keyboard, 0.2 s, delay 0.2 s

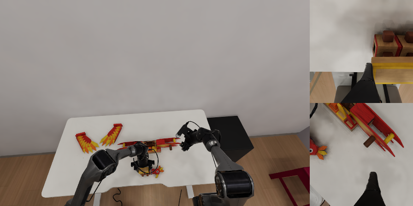R 167 835 380, -27 93 27, 62 -5 79, 57. L -85 1008 267, 1 96 -26, 100 1 8, 63. Camera 1073, -1 77 63, 100 1 0

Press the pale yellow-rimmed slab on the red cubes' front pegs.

R> d3 r2 s4 e2 L> r1 x41
